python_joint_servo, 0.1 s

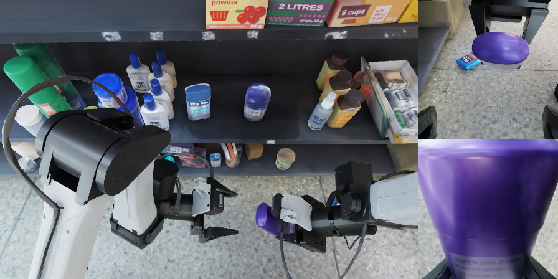R joints -10 103 23 -9 -35 -88, 201 -167 -55, 12 57 -82, 98 -21 0, 51. L joints -27 138 29 77 61 28, 225 -49 -27, -2 -97 -26, -100 2 1, 83. Camera 54 4 554, 53 0 -85, 0 -100 0
right.servo_j([-0.177, 1.798, 0.408, -0.158, -0.619, -1.532])
right.gripper.move(0.051)
left.servo_j([-0.465, 2.407, 0.508, 1.347, 1.057, 0.486])
left.gripper.move(0.083)

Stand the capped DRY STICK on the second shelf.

right.servo_j([-0.132, 1.695, 0.340, 0.054, -0.659, -1.283])
right.gripper.move(0.009)
left.servo_j([-0.349, 2.527, 0.455, 1.420, 1.053, 0.559])
